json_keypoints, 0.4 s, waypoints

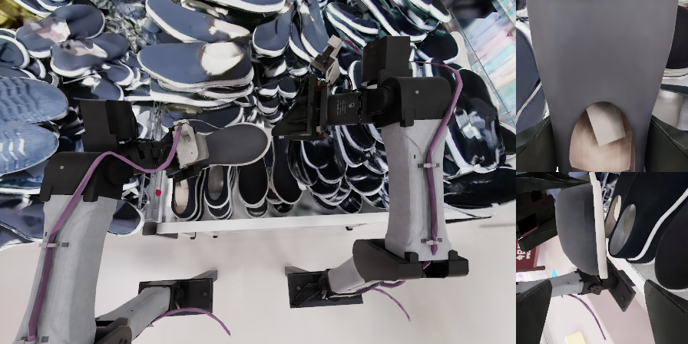R 342 -81 376, 24 88 -41, 31 -47 -82, 74. L 333 104 302, 34 -78 -52, -93 -20 -32, 56. Camera 109 -5 764, 35 -4 -94, -5 -100 3
{"right": {"points": [313.8, -186.5, 425.7, 327.7, -58.8, 414.8, 357.3, -103.4, 337.2]}, "left": {"points": [292.1, 197.5, 364.1, 298.3, 96.2, 289.8, 368.5, 111.0, 313.8]}}

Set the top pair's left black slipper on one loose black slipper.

{"right": {"points": [308.1, -180.3, 426.3, 318.0, -51.9, 419.9, 349.7, -92.8, 341.1]}, "left": {"points": [297.0, 198.6, 360.8, 305.4, 96.4, 291.2, 363.1, 106.2, 311.4]}}
